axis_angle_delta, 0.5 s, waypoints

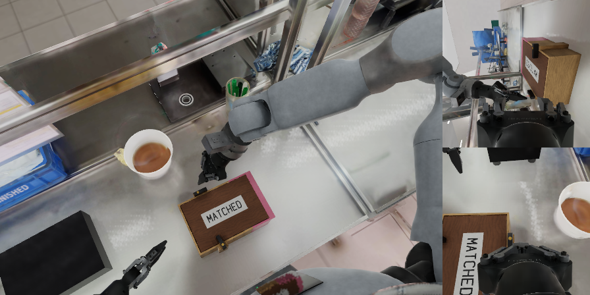R 403 27 114, -2 49 -87, 100 3 0, 0. L 271 178 169, 39 -89 -22, -2 24 -97, 60. Camera 129 85 988, 37 -17 -91, -42 -91 0

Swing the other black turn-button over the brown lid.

right position: -3.5 -0.2 -1.5; rotation: 0.37 0.40 -0.84 0.2
left position: 0.0 0.0 0.0
